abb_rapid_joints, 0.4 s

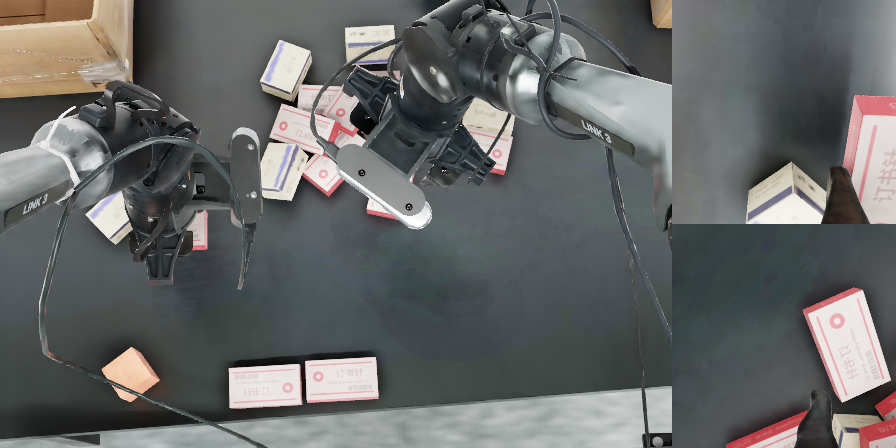R joints 37 114 -75 6 48 -110, 306 -44 96, 4 14 -99, 61 78 13, 55. L joints -27 107 -51 10 42 51, 256 185 58, 0 15 -99, -100 -4 0, 38. Camera -3 -1 853, 31 3 -95, -3 -100 -4
T_ROB_R: MoveAbsJ [36.6,114.2,-74.6,6.4,47.8,-110.0], vmax, fine, tool0;
T_ROB_R: g_MoveTo 55.5;
T_ROB_L: MoveAbsJ [-27.0,106.8,-50.8,9.7,42.5,51.3], vmax, fine, tool0;
T_ROB_L: g_MoveTo 37.8;

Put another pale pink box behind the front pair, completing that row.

T_ROB_R: MoveAbsJ [39.8,118.3,-83.4,-0.7,58.9,-124.5], vmax, fine, tool0;
T_ROB_R: g_MoveTo 55.1;
T_ROB_L: g_MoveTo 30.5;
